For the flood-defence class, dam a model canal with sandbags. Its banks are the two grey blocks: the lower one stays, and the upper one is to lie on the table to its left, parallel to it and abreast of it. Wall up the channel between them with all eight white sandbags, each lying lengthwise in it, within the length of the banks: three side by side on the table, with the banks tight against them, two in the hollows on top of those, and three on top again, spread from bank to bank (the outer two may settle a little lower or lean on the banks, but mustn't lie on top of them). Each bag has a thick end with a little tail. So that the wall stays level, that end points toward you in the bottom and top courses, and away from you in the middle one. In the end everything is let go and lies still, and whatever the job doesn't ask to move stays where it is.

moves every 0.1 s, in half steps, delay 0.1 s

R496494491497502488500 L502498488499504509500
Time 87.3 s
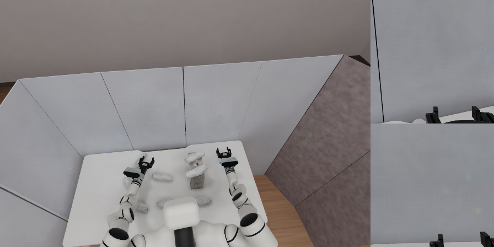C551 R557799432492524597599496509062e559739320 L430799417518522596598498482062e426740305

R495488483494502476500 L503498477499508518500
R477474462492500462500e487562367 L505500461495512535500e517552397
R474472448487500460500e534548370 L510494452499516548500
R471472426474496450500e600530383 L508494447499522559500
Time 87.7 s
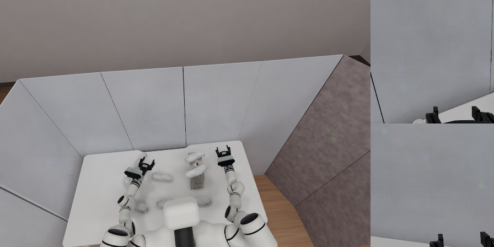C551 R556794431495526596597477511062e554745308 L432798412522527594595516473062e427746292

R454460411469488437500e641502423 L509496444498526566500
R455454400460478432500e670466482 L501498447495528570500
R463462392453472431500e656440534 L499502451492528569500e387466459
R478464403451464436500e626416577 L498504460489532566500e420472482
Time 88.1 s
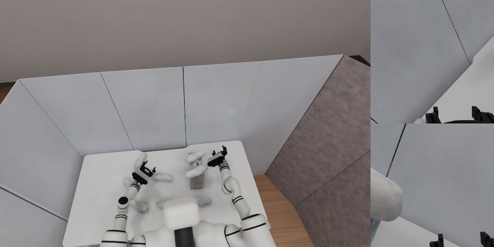C551 R546785420499544590580447528062e573744301 L436798401525541588573551455062e420747279

R485446435458460446500 L498504464487536566500
R481432460463456459500 L505508470477536558500
R472436464462452466500 L511508476469534546500
R473434468465448474500 L513500484465538535500
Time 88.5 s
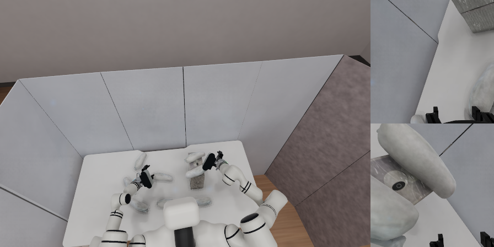C551 R540778403493573568543441568062e589726318 L437801393523564573533565432062e410743281

R473436468465446478500 L513500484460538528500
R475440467463448485500 L508496488459534522500
R469440468463448490500 L509494492460532513500
R469444468464448496500 L507492495467524505500
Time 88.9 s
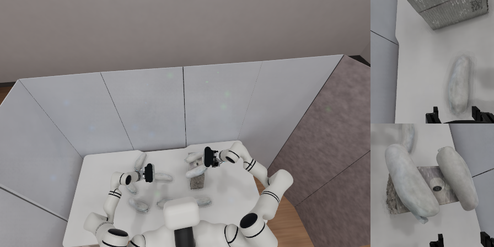C551 R534768394482591538501461592062e590705333 L440803388526586544503545411062e405733300

R464444467463448500500 L506492498475516502500
R468452470468456503500 L503494501487508501500
R464456472474462505500 L501494506
R472468475479472502500
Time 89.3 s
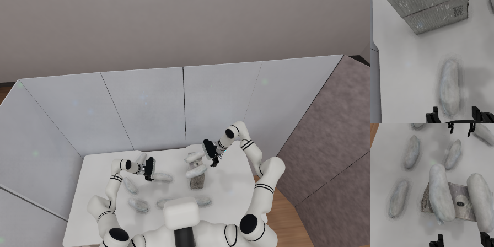C551 R528758387475596507465484593062e579693342 L441802387529592528492532405062e407724313

R477476482484480503500
R485488489492490501500
R492496497
hold
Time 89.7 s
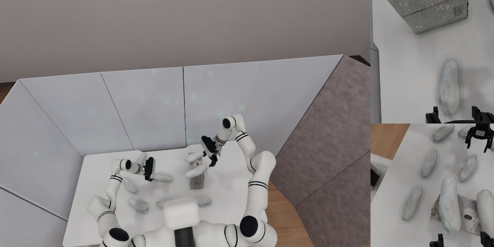C551 R525754384473596495455492589062e571688345 L441802387529592528492531405062e407725313

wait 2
L514524503
L531550506500498500500
L544570507
L546578511
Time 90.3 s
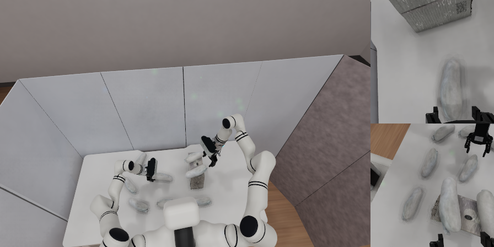C551 R525754384473596495455492589062e571688345 L444808389528592529493532405062e411726314

L535566511
L525550509
L516524506499498498460
L510506502499498498460
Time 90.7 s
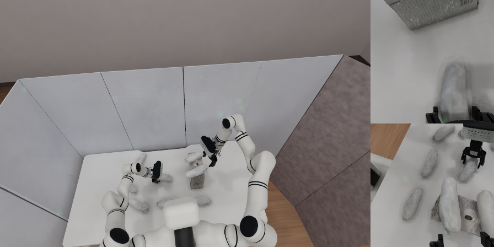C551 R525754384473596495455492589062e571688345 L449820391528592528493531405056e420727318

L505500502500500500460
L504500500500500500463
L504500500500500500463
L504502498500500500463
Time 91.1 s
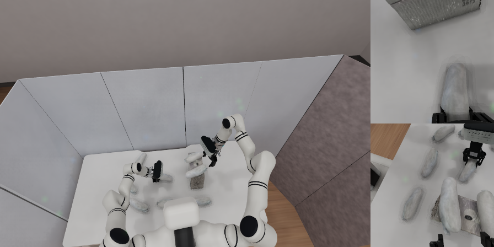C551 R525754384473596495455492589062e571688345 L449820391528592528494531405038e421727319

L504502498
L506502498
L504502498
L504502498
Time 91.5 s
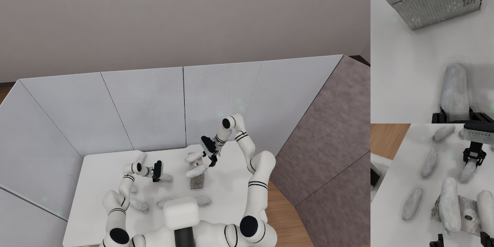C551 R525754384473596495455492589062e571688345 L449820392528592529494531405038e421727319

L504502498
L504502498
L504502498
L504502498
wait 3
L501478497497490499490
L503458497494480501490
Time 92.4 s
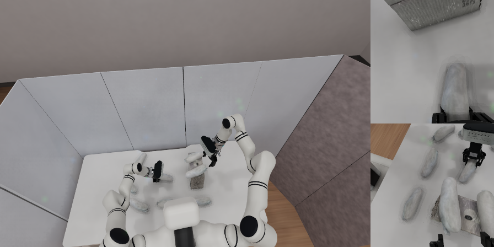C551 R525754384473596495455492589062e571688345 L450819391528592528496530405038e421727319

L503460497490462502490
L507474495487444499490
L511484491487440499490
L515488489487440501490
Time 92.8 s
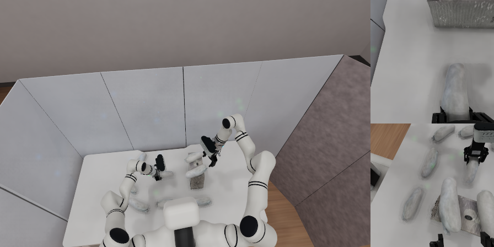C551 R525754384473596495455492589062e571688345 L451813390519594528531522407038e420727318

L518486492492440501490
L521488493494438501490
L519490490494438501490
L520490491497438499490
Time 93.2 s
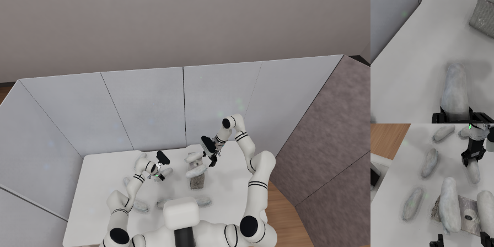C551 R525754384473596495455492589062e571688345 L453811388504596527572516432038e426729319

L521490493500438500490
L520492491500438500490
L520492491503440501490
L518494490504440500490e538488512
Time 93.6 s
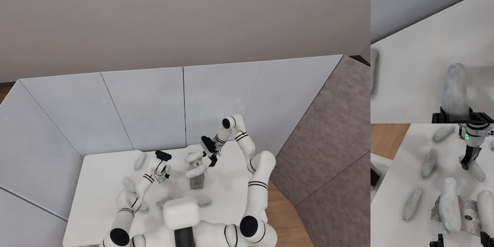C551 R525754384473596495455492589062e571688345 L456809387492596526596515475038e434729320

L516496491504454500490e527486512
L507496495503468503490
L501498497501484502490
hold
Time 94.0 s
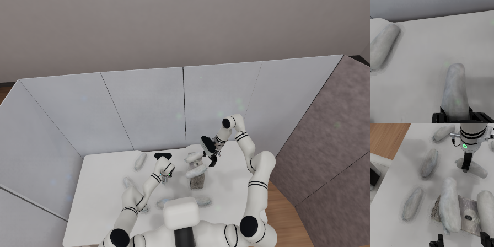C551 R525754384473596495455492589062e571688345 L458809386483595525599516506038e440727322

hold
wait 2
L500516500
L499536498500502500490
L502542495
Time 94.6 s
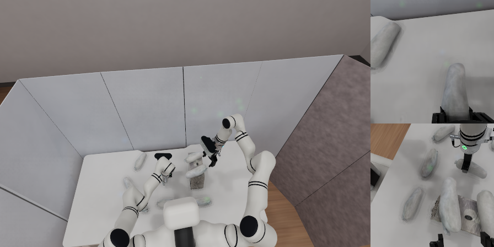C551 R525754384473596495455492589062e571688345 L458811386483595525599516507038e441727321

L499542494
L498536496
L499530498e500494504
L503516501501502502514e495490509
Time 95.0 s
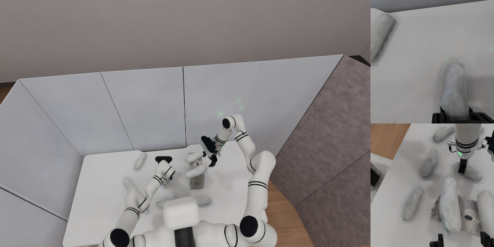C551 R525754384473596495455492589062e571688345 L458819385483596524599515506038e443728320

L496500506503502501512
L496496506503500501509
hold
L496502500
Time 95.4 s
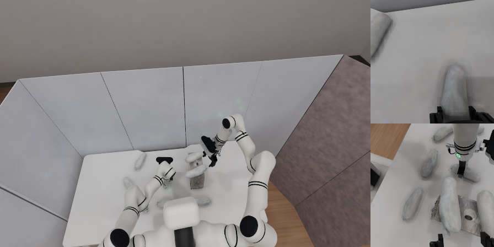C551 R525754384473596495455492589062e571688345 L459819385483595526599516505049e442727321

hold
hold
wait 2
R481526491493500503500 L497468499
R461550480485498506500 L495438498
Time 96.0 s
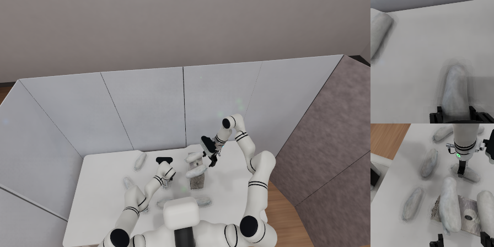C551 R524755384473596494455493589062e570689346 L458819385483595525599516506049e441727321

R450570474483498507500 L457418492503500492507
R447578473485498506500 L424412480503498486507
R461568480491498504500 L391416473502494484511e364498467
R474554485 L390418471504494483508e371488457
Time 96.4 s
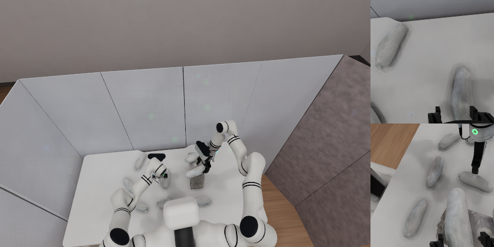C551 R515768379469594484454499589062e563695346 L450802382490596526599509505056e425728319

R489530494498502501460 L381418470505494485505
R498512496500502500460 L385420469504496483500
R501502502500500500460 L385424469504496483500
R503500501500500500463 L386426468504494483500
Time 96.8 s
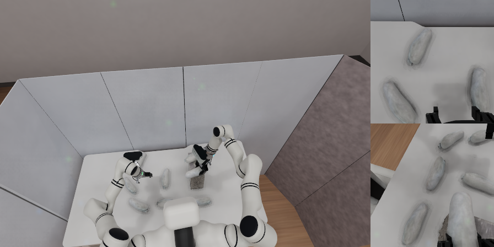C551 R513773378468593483454500589038e561699346 L429785376503596529600495507062e402724309

R501500502500502500463 L408442474503494488500
R503500501500500500463 L430458480503496492500
L466480486
L484494494
